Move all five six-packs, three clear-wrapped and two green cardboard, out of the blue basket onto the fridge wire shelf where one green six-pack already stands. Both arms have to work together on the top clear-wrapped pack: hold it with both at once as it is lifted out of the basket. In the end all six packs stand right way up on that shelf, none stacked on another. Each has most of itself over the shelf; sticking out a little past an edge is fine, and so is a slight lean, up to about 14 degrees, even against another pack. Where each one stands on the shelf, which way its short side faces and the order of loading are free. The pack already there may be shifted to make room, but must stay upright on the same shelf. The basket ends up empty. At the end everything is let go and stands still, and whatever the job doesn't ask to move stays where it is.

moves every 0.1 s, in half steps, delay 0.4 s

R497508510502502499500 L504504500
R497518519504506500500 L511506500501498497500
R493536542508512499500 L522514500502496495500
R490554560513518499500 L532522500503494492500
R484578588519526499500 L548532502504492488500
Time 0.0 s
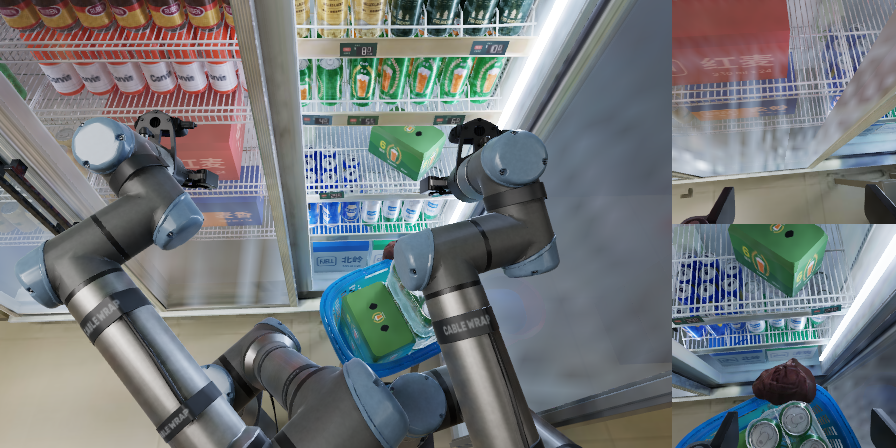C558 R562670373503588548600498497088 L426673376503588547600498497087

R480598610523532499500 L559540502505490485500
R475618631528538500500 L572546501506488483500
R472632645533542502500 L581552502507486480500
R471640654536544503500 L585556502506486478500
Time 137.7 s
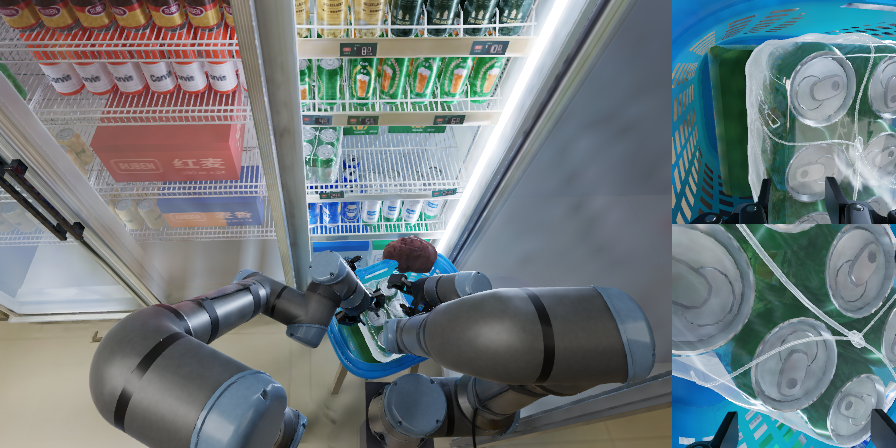C558 R549772358464588532420453538088 L528764337537593499585466541040

hold
R499498498 L500500506507492501500
R499494496499498503500 L499500513515484505500
R498492494498496505500 L499502524526470507500
R495490493499494507500 L497504531537460507500
R496488495497492508500 L499504535543452504540
R496488495497492508500 L497504536548446502540
R496490495497490508500 L498504533552444496540
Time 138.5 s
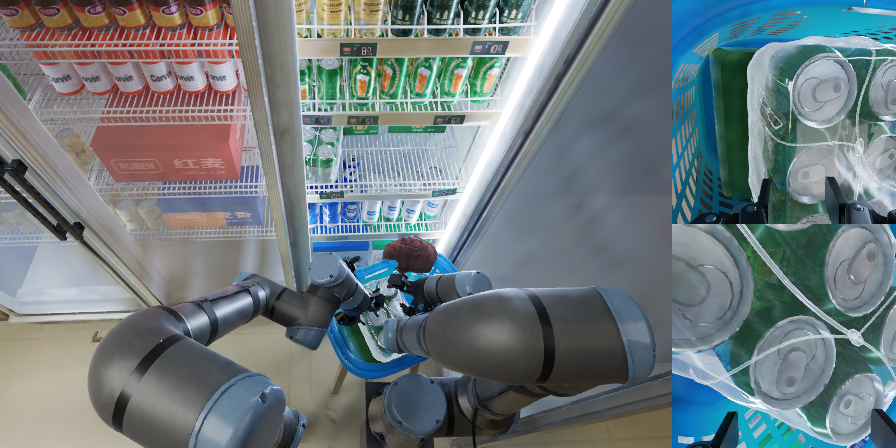C558 R549772358463587532420453538088 L527764338537593502584466542040

R496492495497490508500 L497504529555444493540
R494496496499490507500 L498504522556444488535
R494498496499490507500 L496506517556446484520
R494504496498490505500 L498512512553452483507
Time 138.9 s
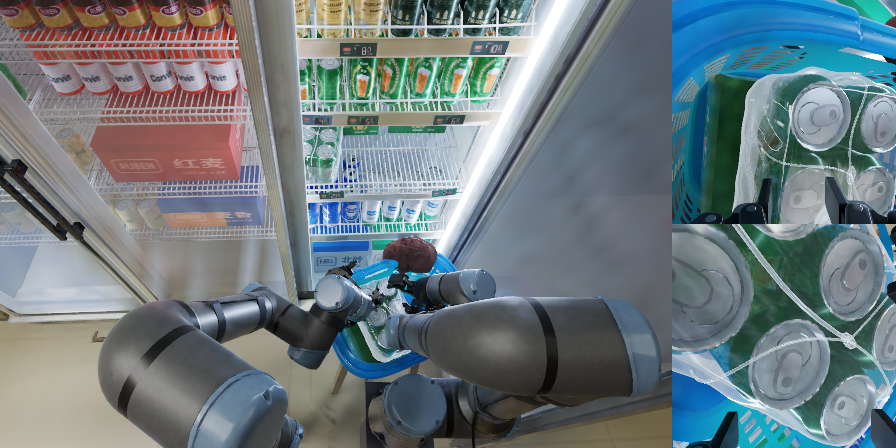C558 R549771358460587530421451536088 L527765341533592521578461550040

R494512496498492505500 L501516508551456482508
R494520496499494503500 L504522505539468484500
R494526496 L506526504528476489500
R490520496 L510518504518486491500
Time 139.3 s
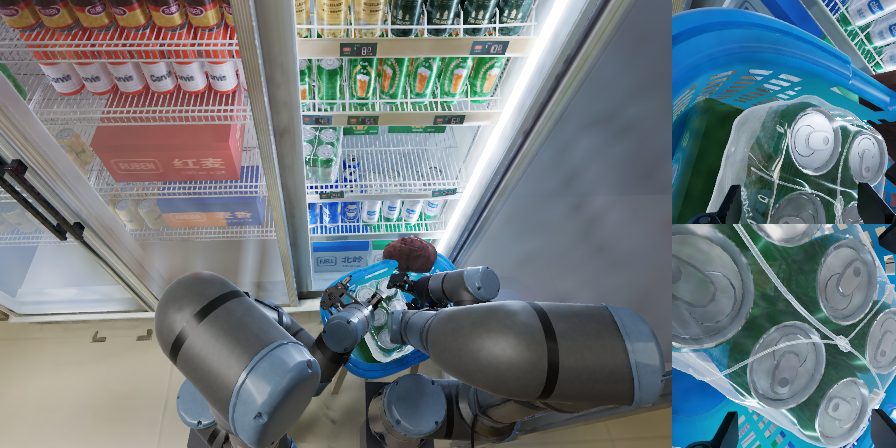C558 R548770357456586527421449533088 L527766345526582551562445556082

R486514493 L513510506509492496500
R488508492 L513504506506496498500
R491506495 L510500504
R496504495 L508500503
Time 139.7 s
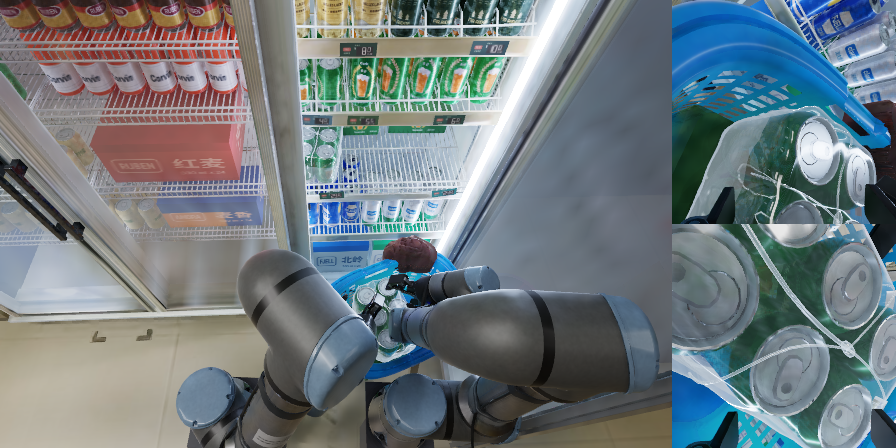C558 R548771357454585526421448531088 L527768346522571567551433554087

R499504496 L504500500
hold
hold
hold
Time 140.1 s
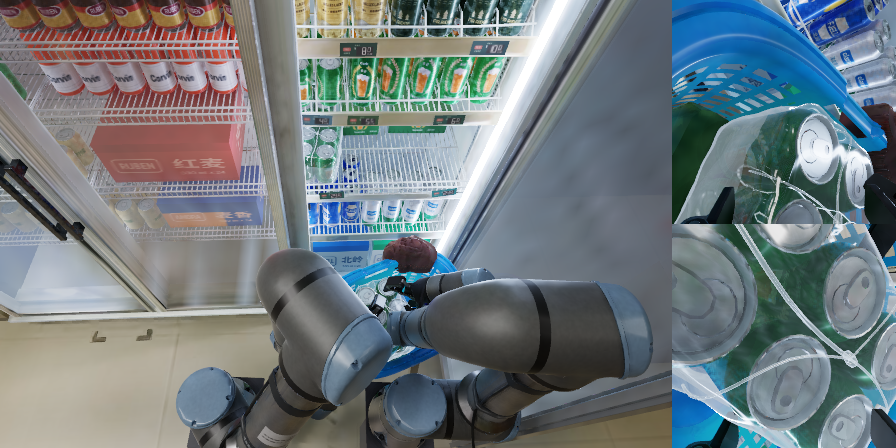C558 R546772356454585526420448530088 L528769347521568571548430553087

R499502498 L503502501
R497502497 L505504502
R497502497 L505504502
R497502497 L505504502
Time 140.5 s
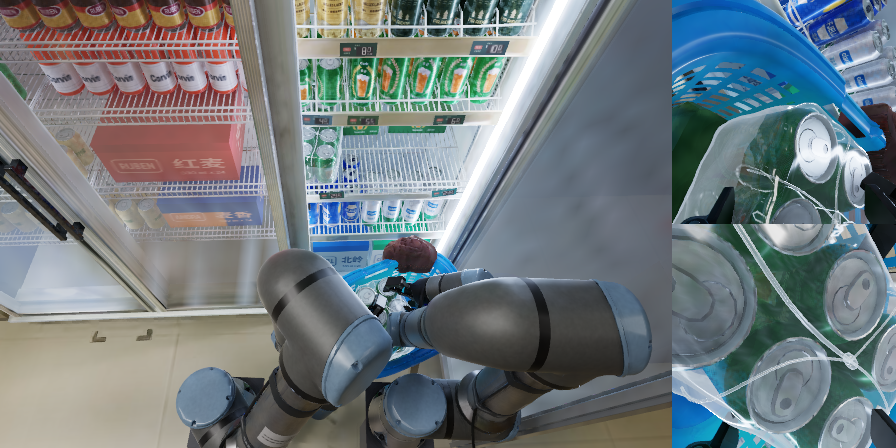C558 R546773356454585526420448530088 L529769347521567571548430553087

R500500500 L500500500
hold
R502498499 L499498498
R503498501 L497496499
R503496503 L497496497
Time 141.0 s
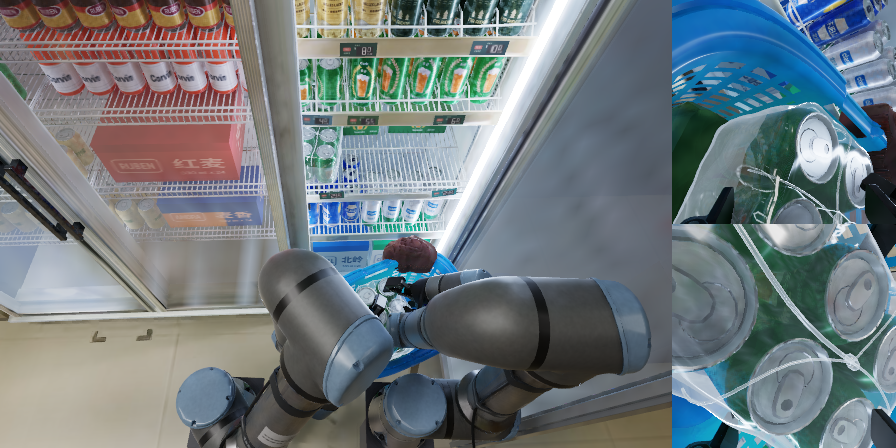C558 R546773356454585526420448531088 L529769347521567571548430553087

R502496506 L495496498
R502496506 L495496498
R502496506 L494496500
R501496504 L496496500
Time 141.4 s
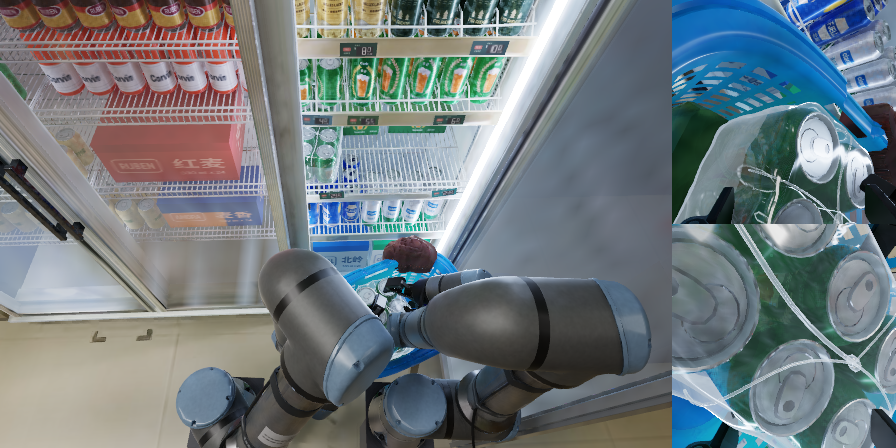C558 R546773356454585525420448531088 L529769347521567571548430553087

R500496504 L496496501
R500496504 L498498501
R500498504
hold
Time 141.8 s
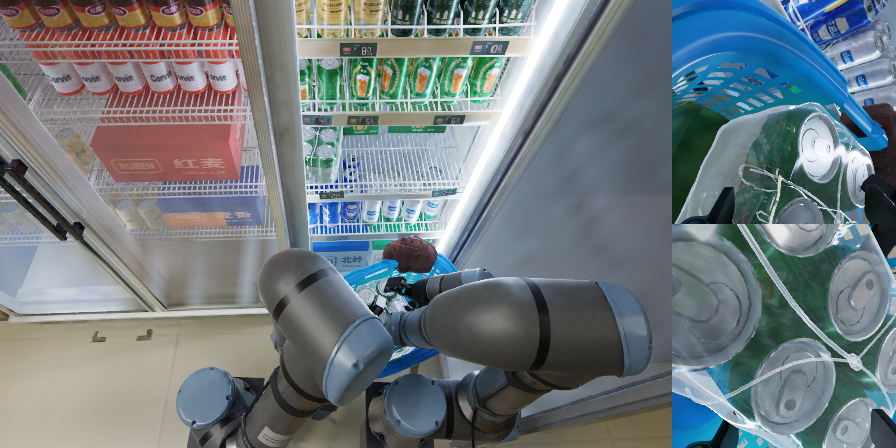C558 R546773356454585525420448531088 L528769346521567571548430553087

hold
hold
hold
hold
R499500498 L500498500
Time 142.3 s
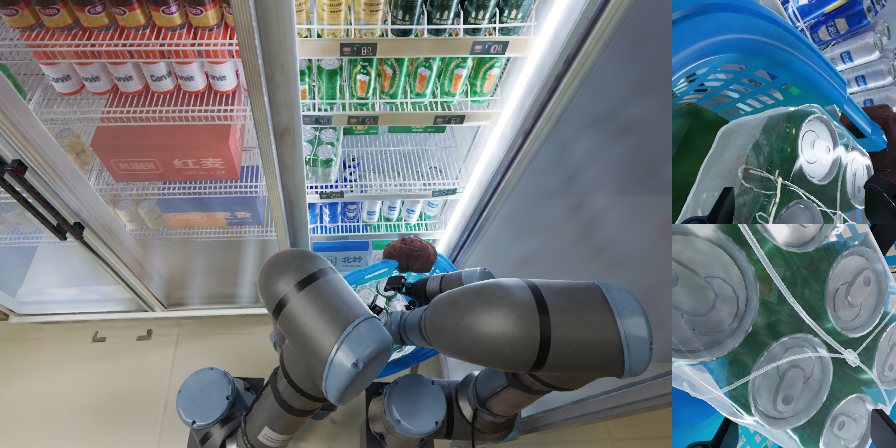C558 R546773357454585525420448531088 L528769347521567571548430553087

L502498499
hold
hold
hold
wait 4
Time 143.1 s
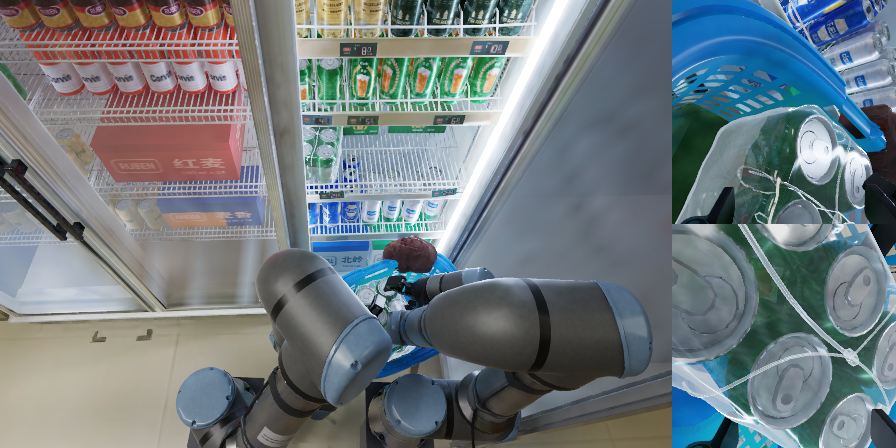C558 R546773357454585525420448531088 L528769347521567571548430553087

R497500499 L501500502
L501500502
L501500502
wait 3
L501500502
R498498501 L503498501
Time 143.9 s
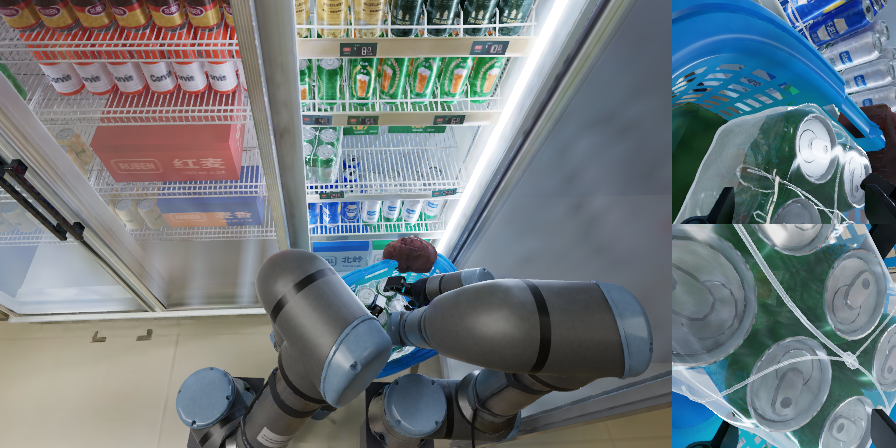C558 R546773356454585525420448531088 L528769347521567571548430553087

hold
hold
hold
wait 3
R499500498 L503498501
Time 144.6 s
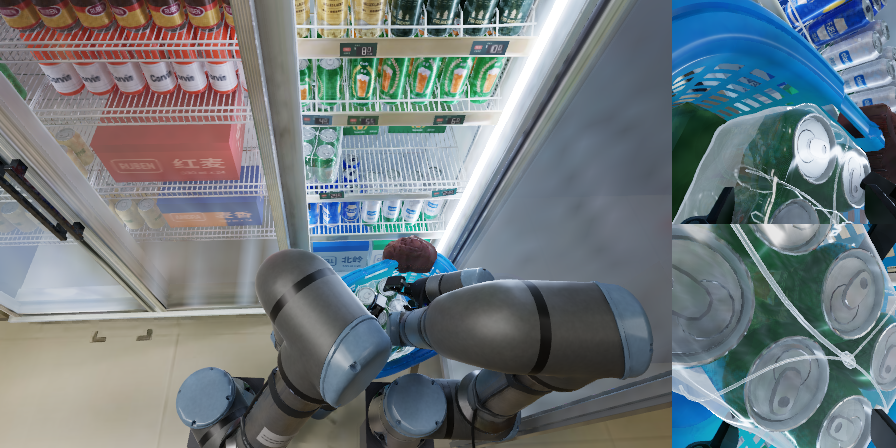C558 R546772356454585525420448531088 L529769347521567571548430553087

hold
hold
hold
hold
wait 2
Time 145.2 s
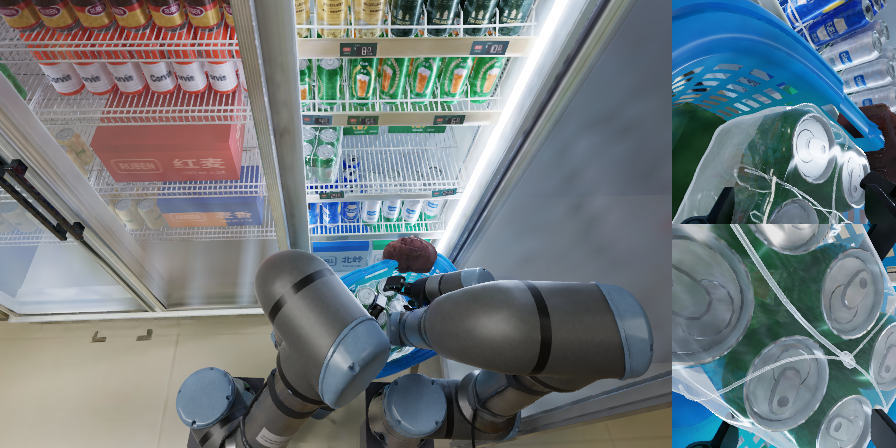C558 R546772356454585526420448531088 L529768347521567571548430553087

R497500497 L504498500
R496500495 L505496502
R494500496 L508494503
R491498495 L508494503
R491498495 L510494504
R491498495 L510492504
R492490497 L510484504
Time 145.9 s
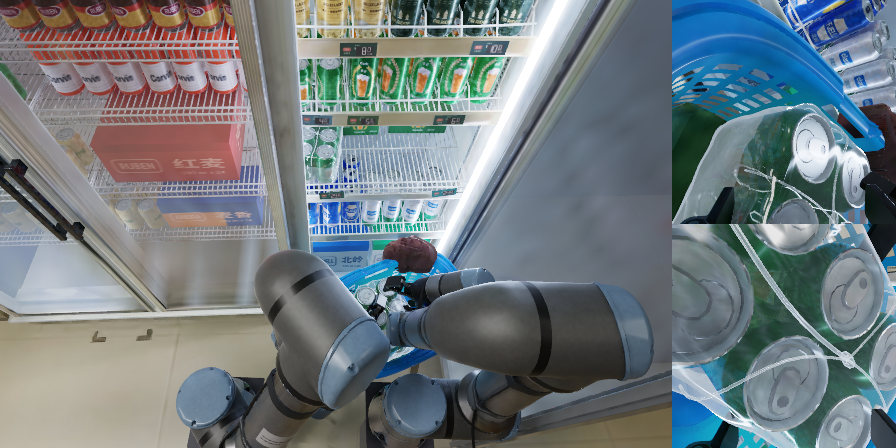C558 R546772356454585526420448531088 L529769347520568571548430553087

R492482497 L510476504
R492472497 L510464503
R492466497 L510456503
R492470497 L510462503
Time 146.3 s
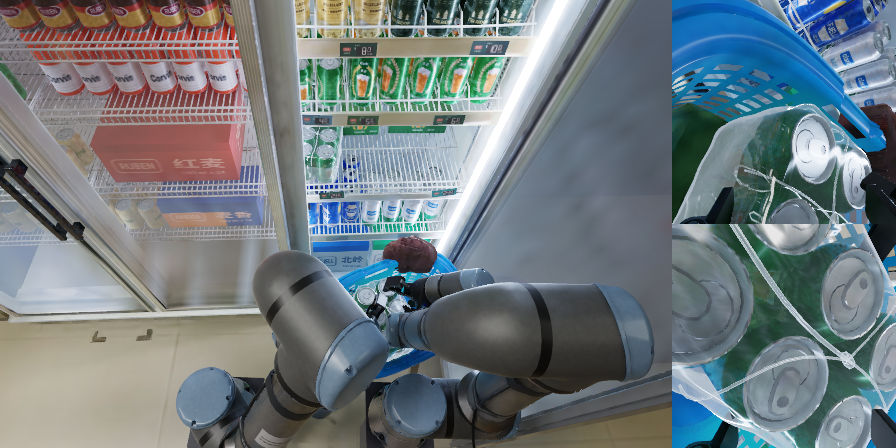C558 R546772356455585526420449531088 L529769347520568571549431553088

R495478498 L510470503
R495488498 L507480501
R495494498 L507486501
R495496498 L507490501
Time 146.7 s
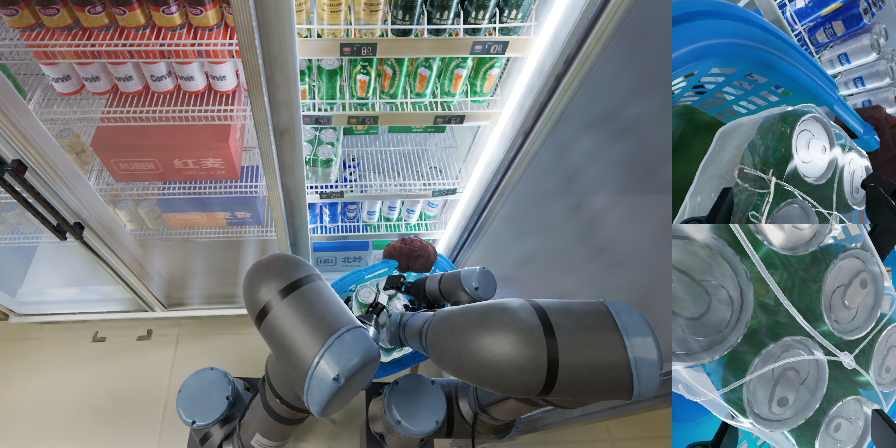C558 R546770356455586526420449531088 L529766347519568570549431553088

R493496499 L507492501
R493496499 L507494501
R494496500 L507494501
R494498500 L507494501
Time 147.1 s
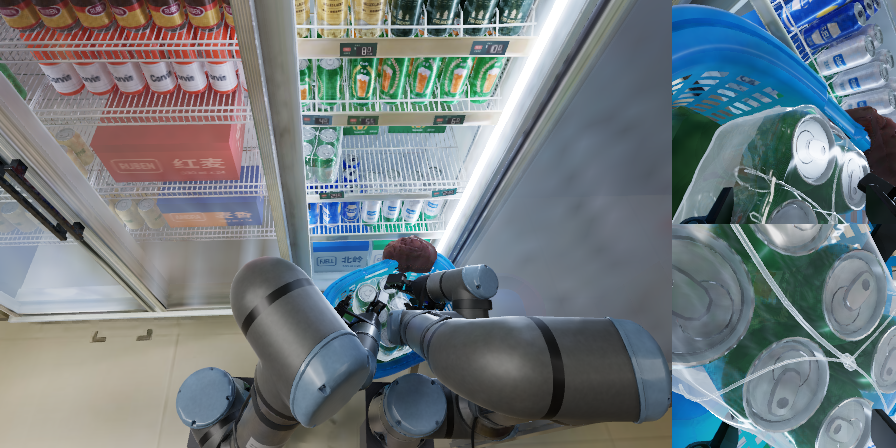C558 R546768356455586526420449531088 L529764347520568571549431553088

R494498500 L507494501
R493498499 L507494501
R493498499 L507494501
R493486499 L507482501
R491474499 L508472503
R490452497 L508450503
R491436499 L508432503
R491414499 L508410503503502497500
R491398499 L510392503
R491388499 L510382503506504498500
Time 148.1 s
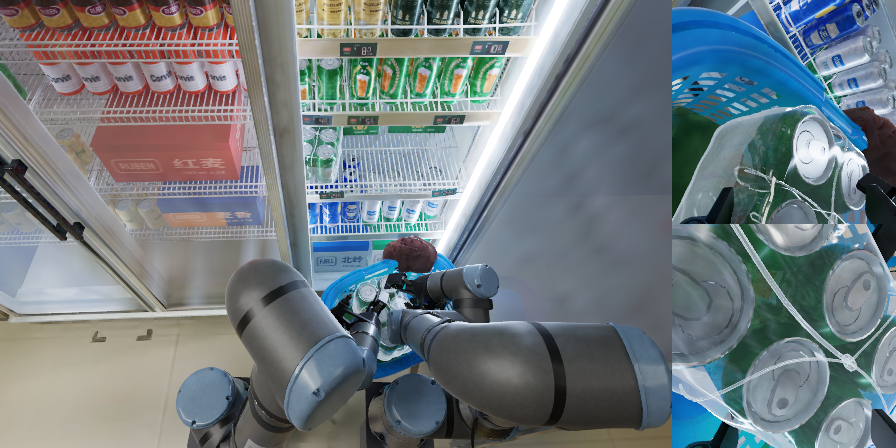C558 R546767356455586526420449531088 L529763347520568571549431553088

R490384497503498503500 L510378503508504499500
R491390499506498504500 L510384503511504500500
R492396501509498505500 L509392505513504501500
R490410508511498506500 L508406514513506501500
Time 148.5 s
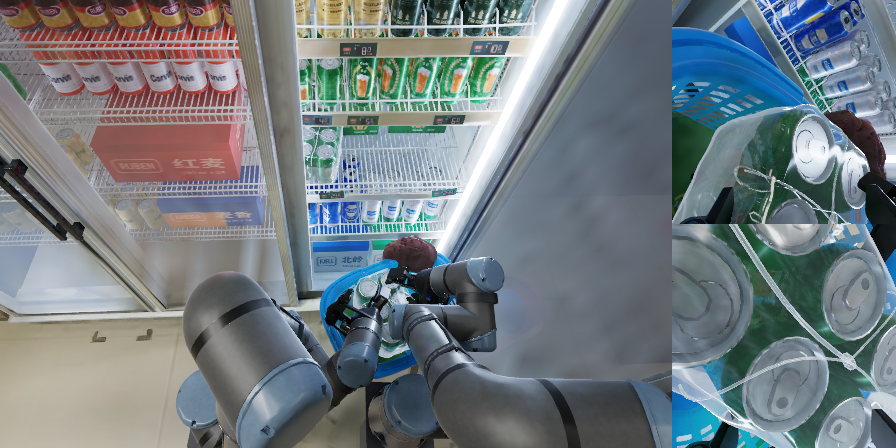C558 R546758356455586526420449531088 L529753347520568571549431553088

R491422515511500506500 L508418520513506501500
R491434525511500506500 L506432532513508501500
R492444533509502507500 L506442541511508500500
R492456538509504505500 L505452545509508501500
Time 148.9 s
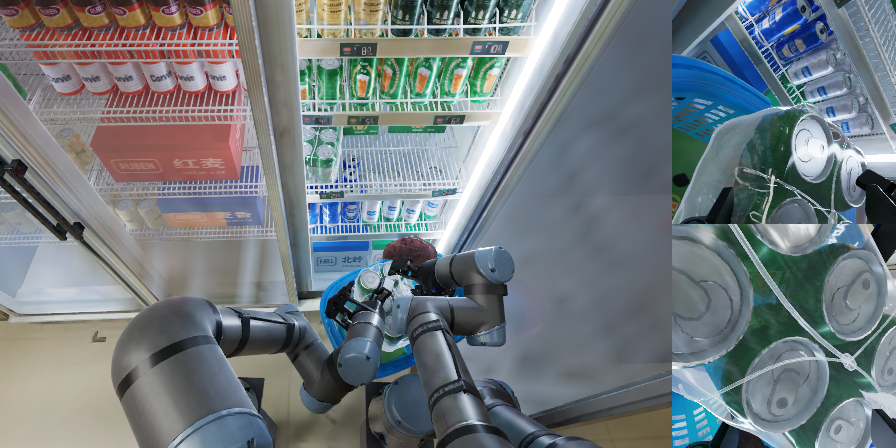C558 R546745356455585528420448530088 L529741347520566573550429550088

R492464540507504506500 L506460547508508499500
R492470538506504504500 L505466545506508500500
R492474540504504505500 L505470545506508498500
R490476541504506505500 L506472547506508498500
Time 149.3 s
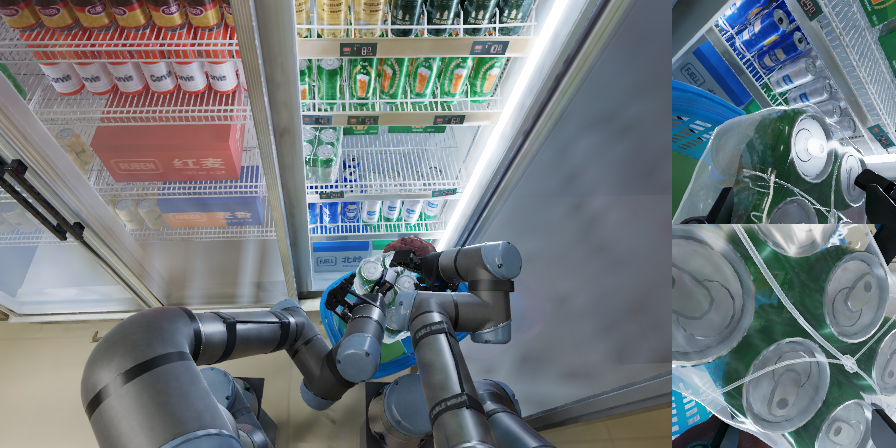C558 R546737359454583532421446528088 L529733350521562575553428545088

R492480540503506503500 L505474545506508498500
R492480540503506503500 L505474545506508498500
R493480542503506503500 L505476545506508498500
R492482540503504503500 L505476545506508498500
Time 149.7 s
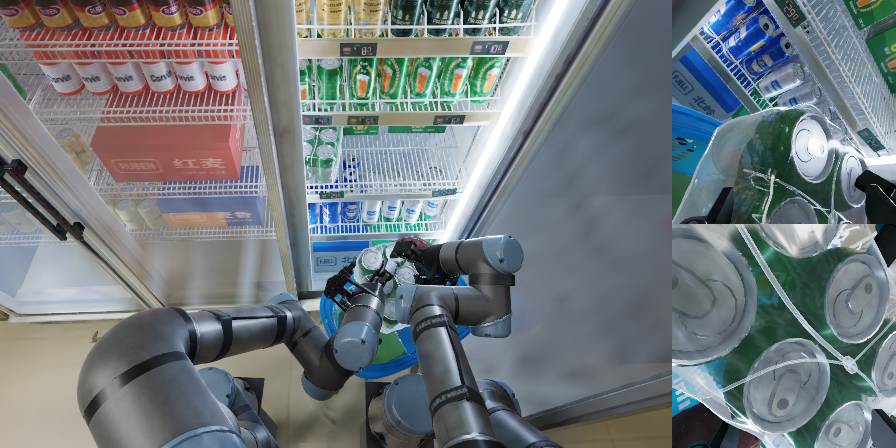C558 R546734363454582534422444528088 L529730355522561576555428542088

R493482542503504503500 L506476547506508498500
R491482542505504502500 L504478548504510499500
R491482542505506502500 L504480548504510499500
R492482544505506502500 L504480548504510499500
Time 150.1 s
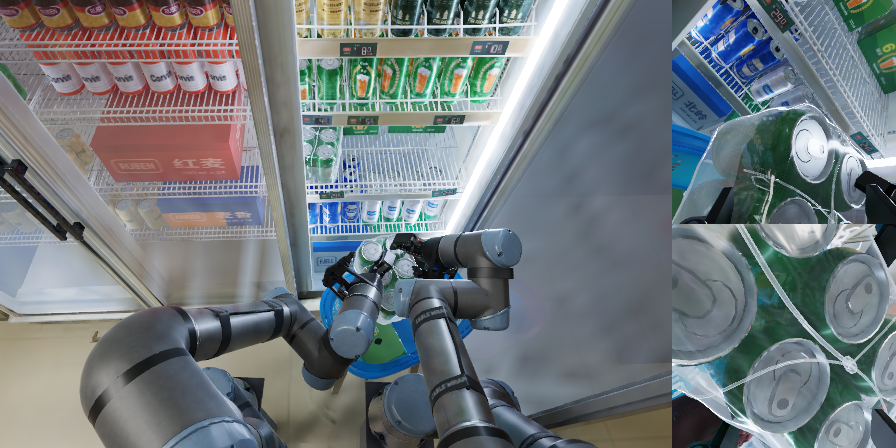C558 R546732368455581537423443530088 L528728360524560576556427539088

R492480544505506502500 L504480548504508499500
R492480544503506503500 L506480547504508499500
R492480544503506503500 L506480547504508499500
R492480544503506503500 L507480549504508499500
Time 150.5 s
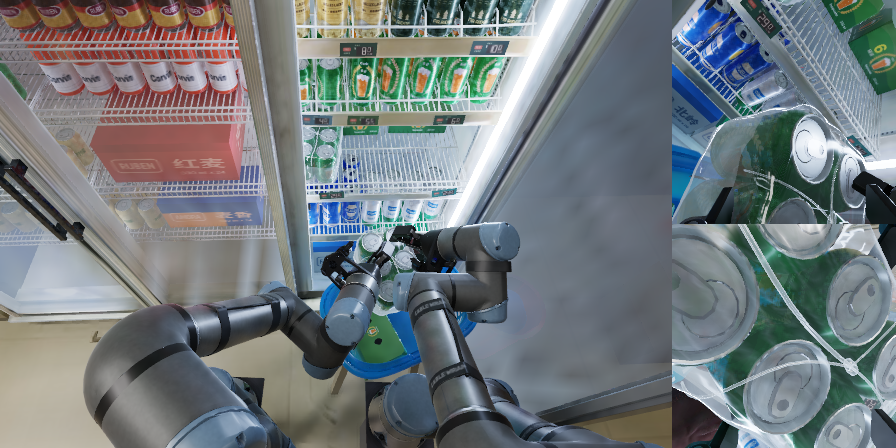C558 R546730373455580539424443530088 L528726365526559577557427537088

R492482544505504502500 L506480547504508499500
R492480544505504502500 L506480547504510499500
R492480544506504504500 L504480548504510499500
R491480542505504502500 L506482547506510498500
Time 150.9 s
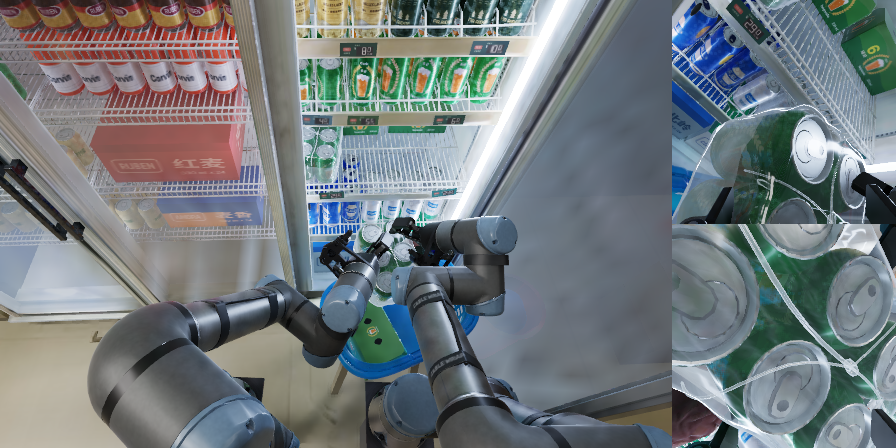C558 R546729378457580542425442532088 L528724371528558576559427535088

R492480544505506502500 L504482548506510500500
R492480544505506502500 L504482548506508500500
R491482542503506503500 L505482545504508500500
R491480542503504503500 L506482547504508499500
